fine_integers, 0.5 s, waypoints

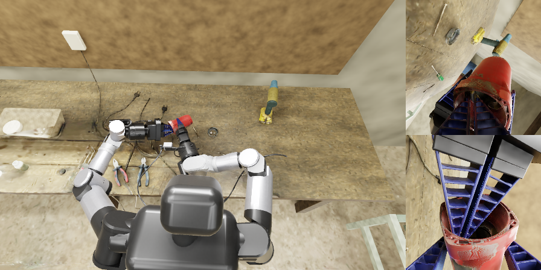R 549 97 171, 88 43 -20, 17 10 98, 64. L 523 111 160, 32 -90 -29, 59 -5 81, 7. Camera -47 -48 1130, 49 1 -87, 5 -100 1
54858,9712,17095,10620,17141,13927,6440,52322,11133,16030,16776,8233,-1577,691

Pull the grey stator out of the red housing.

55891,8495,17762,10715,16711,13826,2384,51142,11699,14970,17066,8282,-1824,0
